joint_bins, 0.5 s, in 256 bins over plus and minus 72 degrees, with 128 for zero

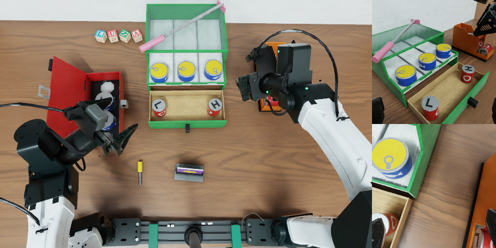R joints 8 91 65 -23 -9 -12, 421 -165 174, 61 23 -76, 38 -92 3, 86. L joints 15 51 25 2 59 21, 280 184 237, 70 -69 -20, -70 -71 0, 94. Camera 72 39 785, 32 -2 -95, 0 -100 3

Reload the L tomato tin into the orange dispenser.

108 145 121 139 137 136 235 128 128 128 128 128 128 255
